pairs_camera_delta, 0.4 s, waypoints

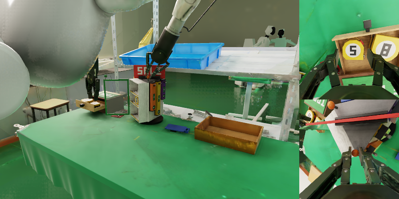R -4 -113 983, -42 74 53, 88 47 5, 16. L -317 -7 1145, -1 98 20, -69 -15 70, 60. Camera 422, 0 -96 -28

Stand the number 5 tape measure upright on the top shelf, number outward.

R: position x=+0 y=+0 z=+0 grip=-1 | L: position x=-3 y=+11 z=+1 rotation rx=+0.1 ry=+0.2 rz=+0.3 grip=+1
